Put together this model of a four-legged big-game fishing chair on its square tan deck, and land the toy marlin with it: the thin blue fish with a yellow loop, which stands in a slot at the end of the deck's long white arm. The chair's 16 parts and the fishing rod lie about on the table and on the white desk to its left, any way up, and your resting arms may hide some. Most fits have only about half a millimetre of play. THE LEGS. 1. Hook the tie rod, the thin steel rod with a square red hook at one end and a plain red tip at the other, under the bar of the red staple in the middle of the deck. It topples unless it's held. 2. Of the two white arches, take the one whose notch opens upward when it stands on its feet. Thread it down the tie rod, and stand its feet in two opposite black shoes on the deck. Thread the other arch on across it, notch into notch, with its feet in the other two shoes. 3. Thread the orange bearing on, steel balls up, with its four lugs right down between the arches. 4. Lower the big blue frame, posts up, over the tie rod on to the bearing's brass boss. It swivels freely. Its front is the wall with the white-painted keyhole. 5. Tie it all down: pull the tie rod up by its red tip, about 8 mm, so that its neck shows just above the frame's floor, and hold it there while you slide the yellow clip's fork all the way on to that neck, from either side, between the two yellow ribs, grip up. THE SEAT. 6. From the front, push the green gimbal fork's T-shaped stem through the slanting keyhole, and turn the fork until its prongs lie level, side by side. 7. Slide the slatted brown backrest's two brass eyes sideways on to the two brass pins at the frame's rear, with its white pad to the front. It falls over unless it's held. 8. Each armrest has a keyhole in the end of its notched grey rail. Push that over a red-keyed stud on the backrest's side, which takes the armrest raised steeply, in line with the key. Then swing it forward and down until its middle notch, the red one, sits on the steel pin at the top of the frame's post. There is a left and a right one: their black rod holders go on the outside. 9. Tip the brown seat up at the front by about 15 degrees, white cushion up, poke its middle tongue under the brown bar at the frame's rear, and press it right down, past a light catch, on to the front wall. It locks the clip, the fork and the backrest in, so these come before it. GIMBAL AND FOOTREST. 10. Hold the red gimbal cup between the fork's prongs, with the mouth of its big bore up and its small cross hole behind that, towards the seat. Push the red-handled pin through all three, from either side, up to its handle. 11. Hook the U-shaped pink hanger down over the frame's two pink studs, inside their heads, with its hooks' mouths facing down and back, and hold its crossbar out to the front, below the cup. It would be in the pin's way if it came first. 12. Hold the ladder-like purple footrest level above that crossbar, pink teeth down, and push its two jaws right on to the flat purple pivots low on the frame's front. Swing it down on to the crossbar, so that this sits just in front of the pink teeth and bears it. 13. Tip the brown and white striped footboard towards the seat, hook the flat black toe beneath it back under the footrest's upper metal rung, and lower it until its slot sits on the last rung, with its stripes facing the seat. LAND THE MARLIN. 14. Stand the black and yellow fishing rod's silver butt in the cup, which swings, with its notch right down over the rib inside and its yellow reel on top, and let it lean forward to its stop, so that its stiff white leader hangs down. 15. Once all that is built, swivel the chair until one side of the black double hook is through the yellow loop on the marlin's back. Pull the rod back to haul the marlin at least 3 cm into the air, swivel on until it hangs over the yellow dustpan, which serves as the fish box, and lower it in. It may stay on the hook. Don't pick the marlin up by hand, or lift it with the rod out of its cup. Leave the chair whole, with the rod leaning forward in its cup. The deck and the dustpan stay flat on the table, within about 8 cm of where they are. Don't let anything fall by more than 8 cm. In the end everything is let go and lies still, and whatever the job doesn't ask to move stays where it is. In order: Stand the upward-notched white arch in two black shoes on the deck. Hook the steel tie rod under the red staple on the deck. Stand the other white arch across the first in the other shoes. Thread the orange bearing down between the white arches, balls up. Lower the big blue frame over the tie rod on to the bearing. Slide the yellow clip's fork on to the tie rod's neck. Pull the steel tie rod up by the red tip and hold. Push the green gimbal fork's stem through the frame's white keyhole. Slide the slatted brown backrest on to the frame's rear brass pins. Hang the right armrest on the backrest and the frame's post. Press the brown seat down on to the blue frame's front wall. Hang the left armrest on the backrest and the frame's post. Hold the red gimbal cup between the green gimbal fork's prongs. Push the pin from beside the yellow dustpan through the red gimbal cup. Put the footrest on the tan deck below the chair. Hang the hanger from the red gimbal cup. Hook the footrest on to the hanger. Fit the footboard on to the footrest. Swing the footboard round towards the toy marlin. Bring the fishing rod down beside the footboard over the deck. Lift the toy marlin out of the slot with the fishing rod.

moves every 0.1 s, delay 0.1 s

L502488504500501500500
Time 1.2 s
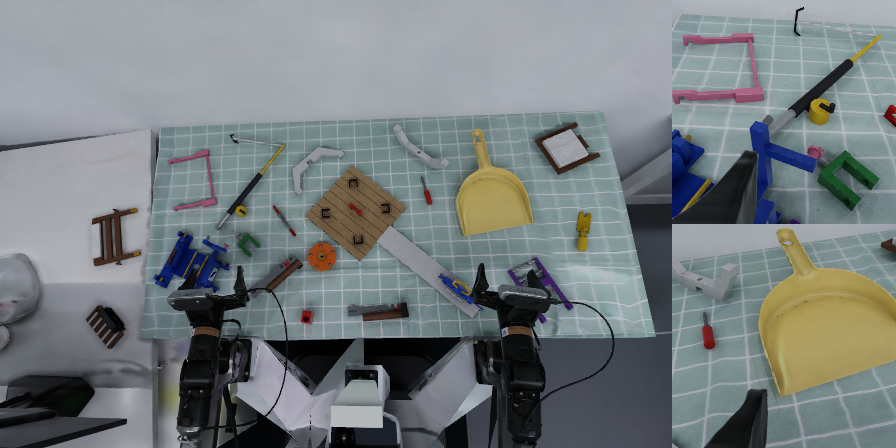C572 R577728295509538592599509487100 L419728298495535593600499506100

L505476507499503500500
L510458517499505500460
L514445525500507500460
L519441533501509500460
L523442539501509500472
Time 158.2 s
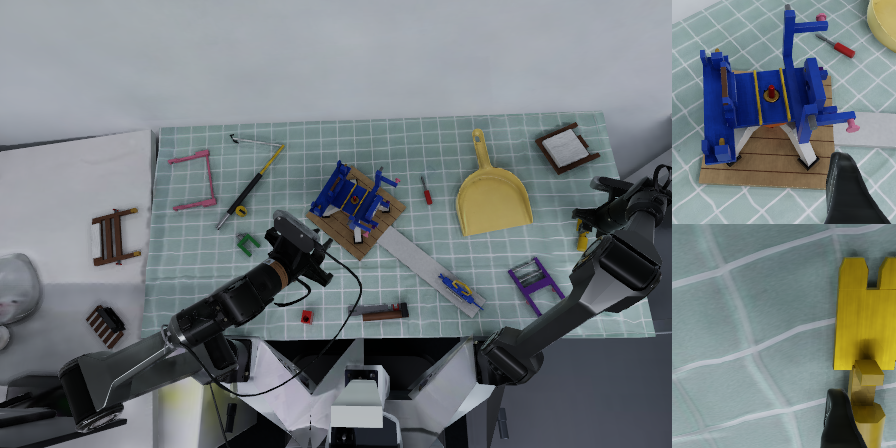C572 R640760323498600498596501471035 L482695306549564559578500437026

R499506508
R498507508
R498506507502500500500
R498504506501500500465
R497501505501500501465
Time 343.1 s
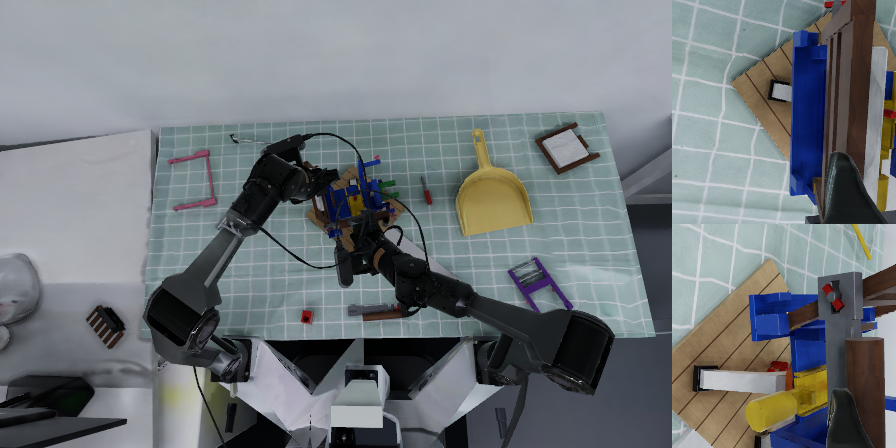C572 R495716317457566562490428569032 L476708337515595528595478522027

R502498498 L500494497
R501498499 L500495497
L500497498
L501499498
hold
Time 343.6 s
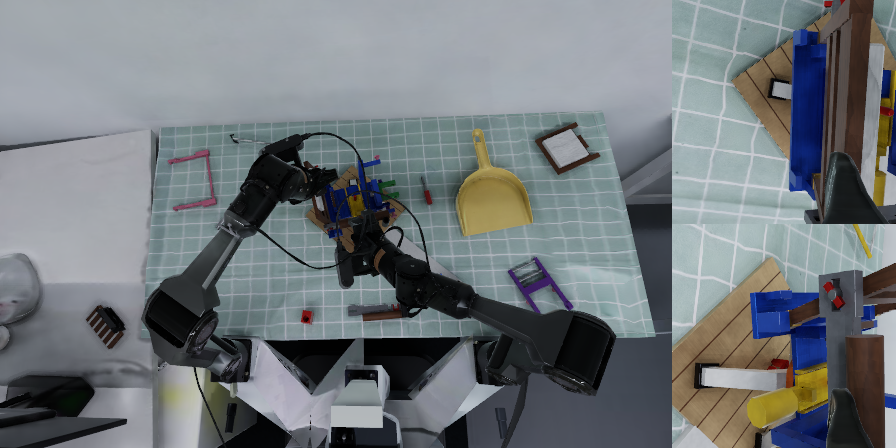C572 R495716316457566562490428569032 L475707336515595528595478522027

hold
hold
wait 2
R507495500498503501500 L501499503501503501500
R515490499496506502500 L503497505503506501500
R524489503493511505500 L505495508505511502500
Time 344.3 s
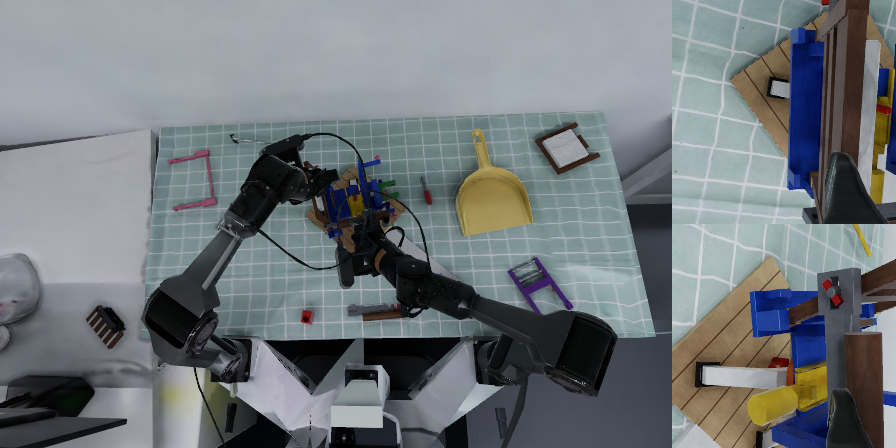C572 R497715316458567562492430571032 L476706336516594529595478520027

R529489507491514507500 L507494511507514502500
R532490510489517509500 L509493514509517503472
R533492510487518510500 L511493517511520503472
R531492509487518511500 L512493519511521504486
R529491508487518513500 L512493520512522505500
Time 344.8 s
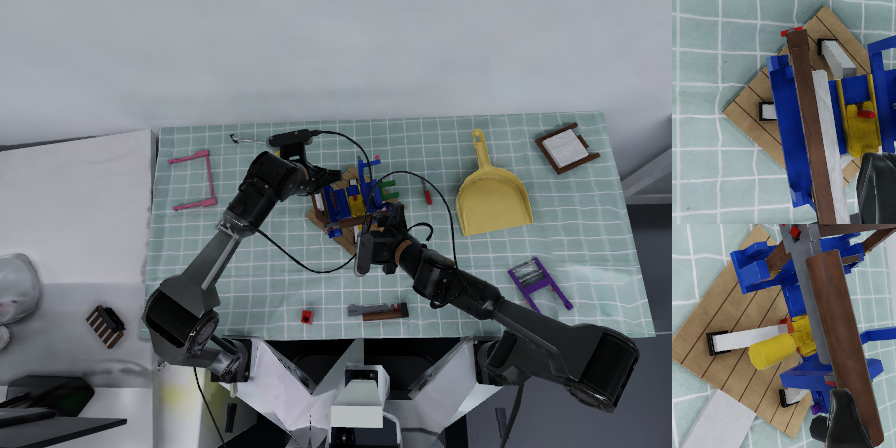C572 R510712317464572559517442580032 L479703340520592535598480496000

R526488507488517514500 L512494519512522505500
R524486507489517515500 L512495519512522505500
R521485506490516515500 L512496519512522506500
R520485505490516516500 L511497519511521506500
R518483504491515517500 L510499518511521507500
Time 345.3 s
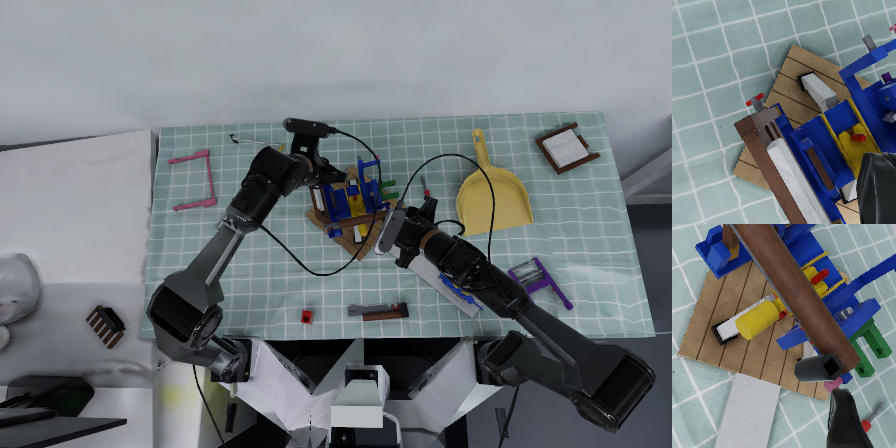C572 R520708319464574556546462580032 L483700345524588541593491464000

R517481504491515518500 L510501518511521507500
R515478505492514519500 L509503517511521508500
R514477505493514520500 L509504517511520508500
R512476505495513519500 L508507516510520509500
R510476504496512518500 L508509516509520509500
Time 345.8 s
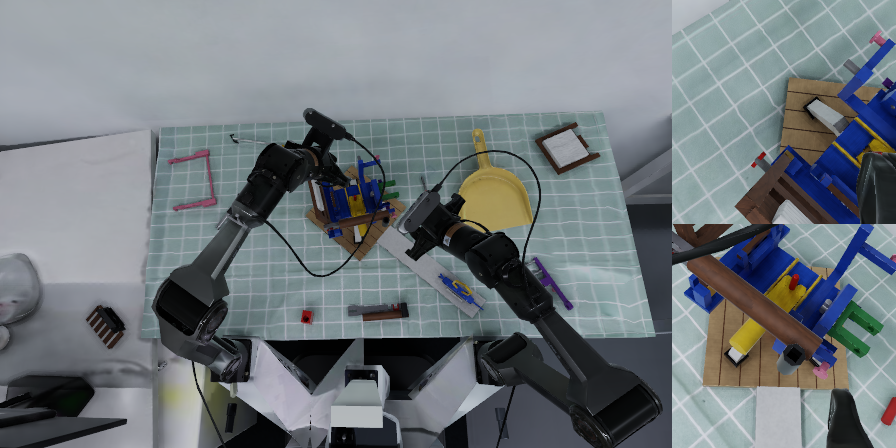C572 R526702319456571555569487572032 L486701349527585545579507438000

R508477505498510515500 L507512516509521510500
R507479505499508514500 L507515515508521510500
R505485505500505509500 L507518514508520510500
R503490504501503505500 L506521513507520511500
R502494503 L505526512506520511500
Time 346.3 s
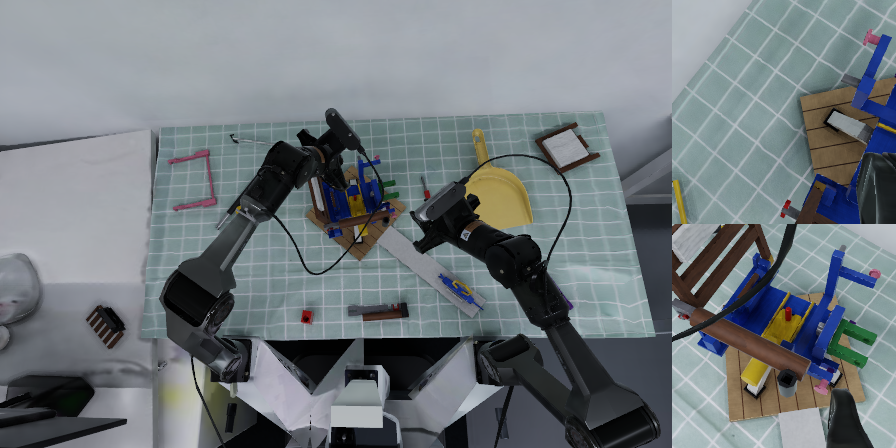C572 R528696319451566557576501565032 L489706353529584545555524420000

R502495504 L504532511505520512500
R502495504 L505540513504519512500
R502496504 L507546515504518511500
R501496504 L505536513503513507500
R501497503 L506534514501507504500
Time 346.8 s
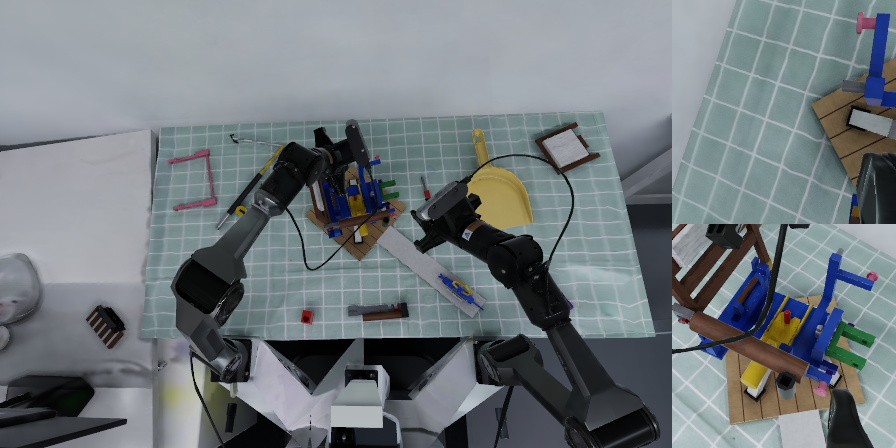C572 R529696319451565558577501564032 L491717356528586543530535411000

R500497502 L507534516501503502500
R500498502 L512526514
L515516512
L518506508501502500500
L520501505501503499500
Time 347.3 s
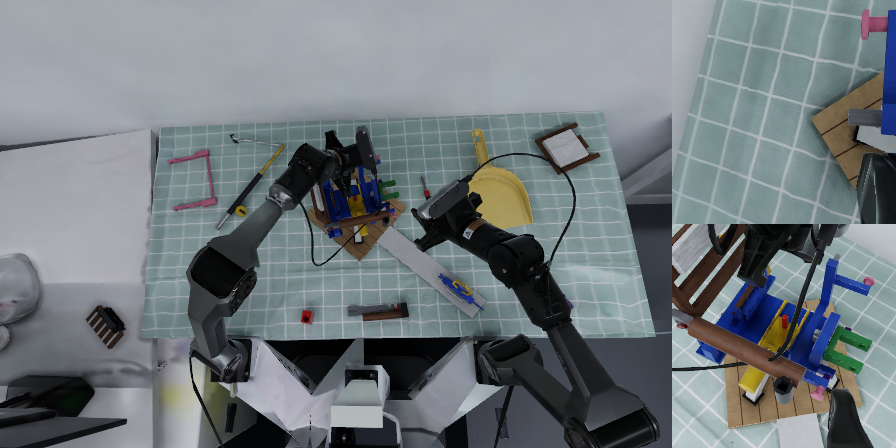C572 R529695320451564559577501564032 L496727360528587542524536410000

L519501501500503500500
L521502500500504500500
L521502498501504499500
L520502497501504499500
L516502497501503499500
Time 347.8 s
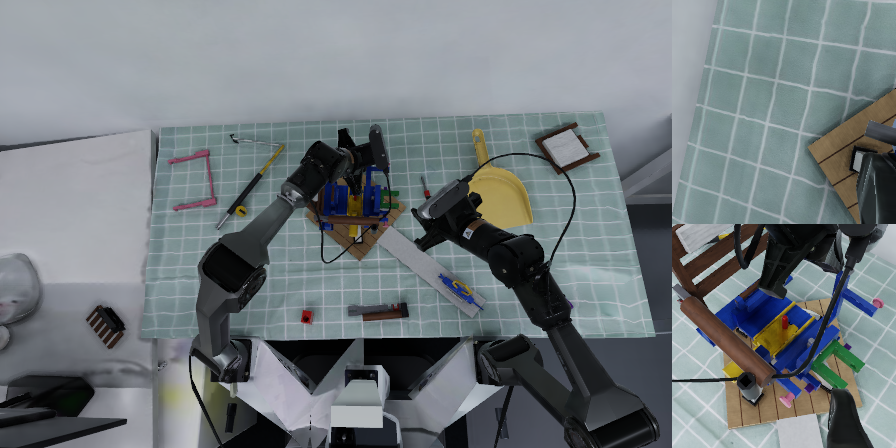C572 R529695320451564559577501564032 L502727359529587541520536409000

L513502498
L509503499
L507503501
L500503504
L494503506
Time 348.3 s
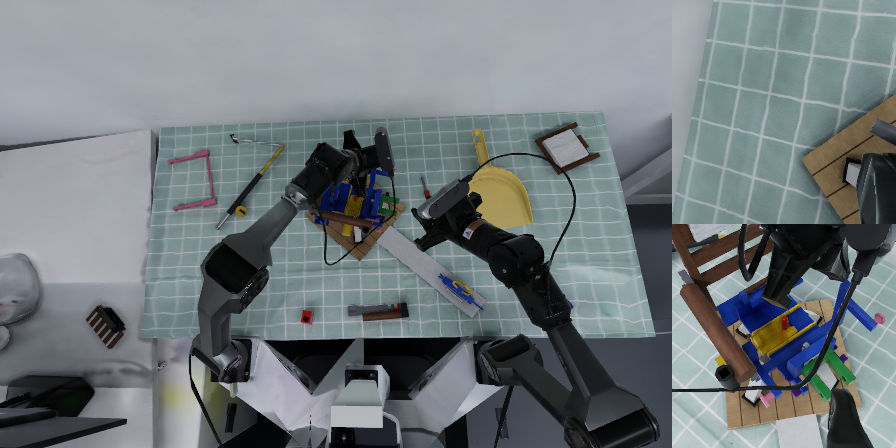C572 R529695320451564559577501564032 L504727359530586540519536409000

L493497503
L492493500
L492490498
L493494498
L493496498
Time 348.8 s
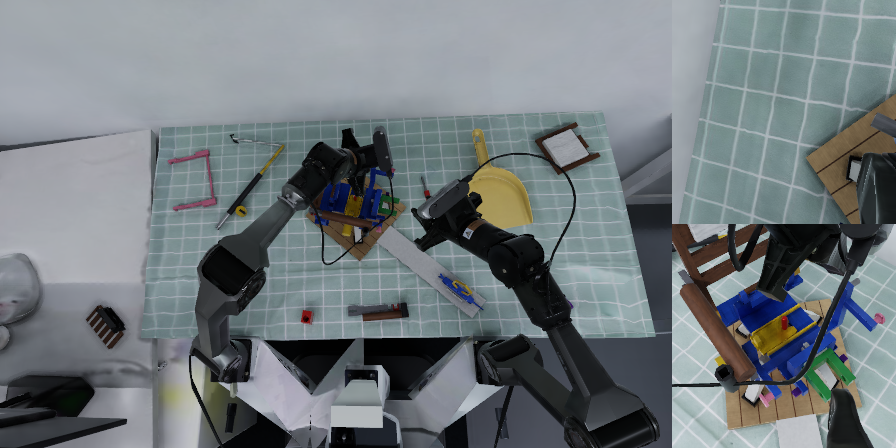C572 R529695320451564559577501564032 L503723358531585542518538409000

L493498497
L493497497
L493496497
L493496497
L493497498
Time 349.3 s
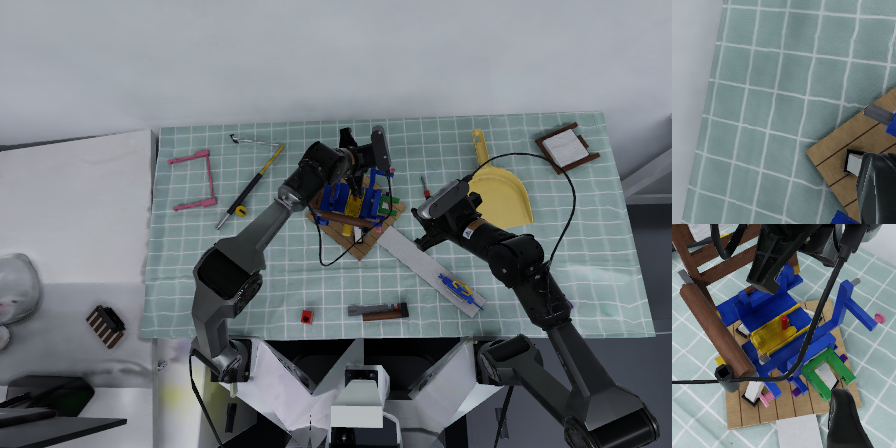C572 R529695320451564559577501564032 L502720357531586541518537409000

L494500499
L495503500
L495504500
L495504500
L496503500
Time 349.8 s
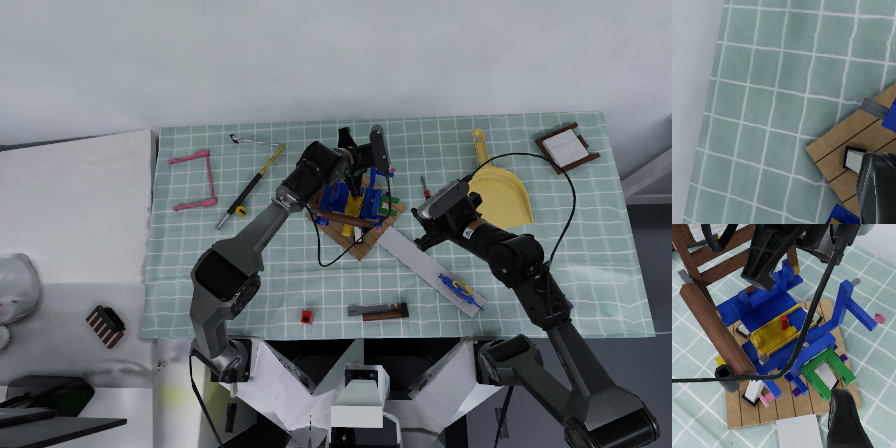C572 R529695320451564559577501564032 L502720356531586541518537409000

L497502501
L498501501
hold
hold
hold
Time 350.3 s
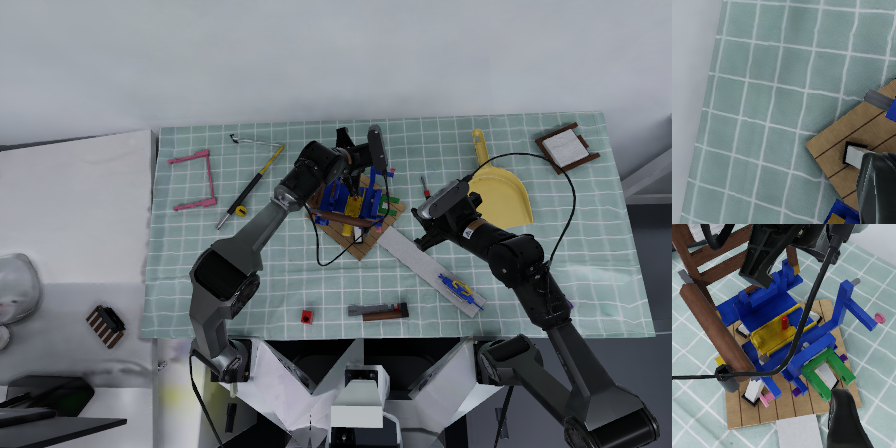C572 R529695320451564559577501564032 L501720357531586541519537409000

hold
R500505495500498501500 L497492495499500501500
R500510491500496502500 L494484491
R500516485500494504500 L495497500
R501518481501493506500 L499512511
R502518480504494508500 L505525518
R502517480506495509500 L509532520
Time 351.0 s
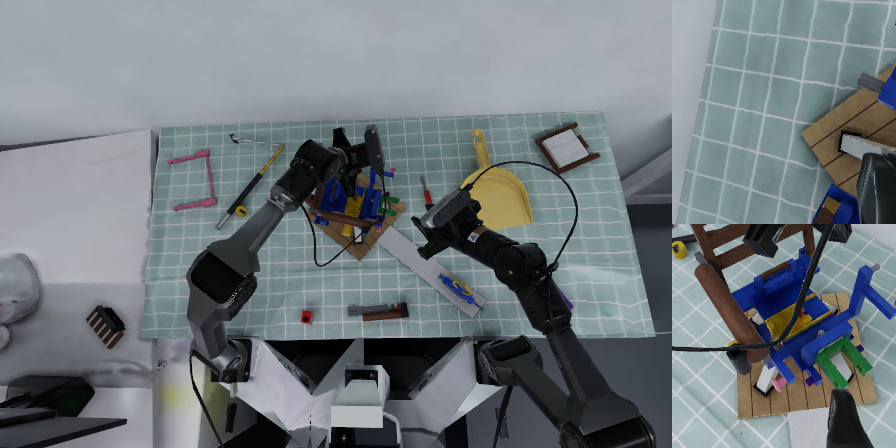C572 R529701316444561555572504569032 L499721357530587540518535408000

R505515484509498510500 L512524513
R508514486511500510500 L513513507
R511511490512503509500 L514502504
R512509493512505507500 L517497502503499498500
R513508495511506506500 L523497497503502498500
